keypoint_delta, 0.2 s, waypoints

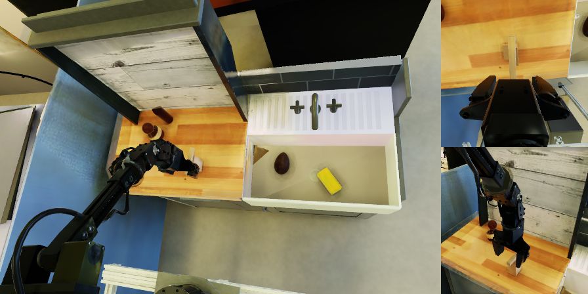R -283 610 162, -1 100 2, 98 1 -21, 56. Camera 792, -29 91 31, 95 30 0

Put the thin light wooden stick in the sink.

R496504499495500496505499497
